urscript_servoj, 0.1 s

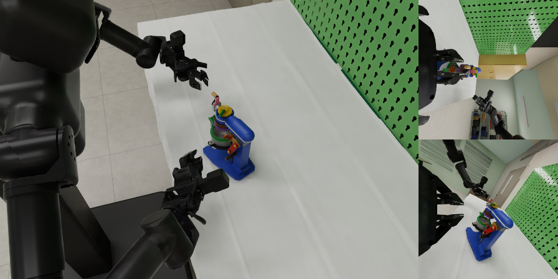R joints 2 -66 36 -124 -99 18 10, 337 -80 208, 36 89 -29, 40 -42 -81, 21. L joints -12 63 -48 -86 61 -33 -48, 428 213 224, 38 -92 2, -92 -38 1, 27. Camera 242 -662 1050, 14 60 -79, 97 -23 0
servoj([0.0317, -1.1529, 0.6237, -2.1659, -1.7272, 0.3107, 0.1699]) # right
rq_move(205) # right
servoj([-0.2118, 1.0939, -0.8455, -1.5078, 1.0634, -0.5687, -0.8337]) # left
rq_move(190) # left

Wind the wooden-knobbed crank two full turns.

servoj([-0.2015, 1.1071, -0.8422, -1.5029, 1.0752, -0.5821, -0.8472]) # left
rq_move(186) # left
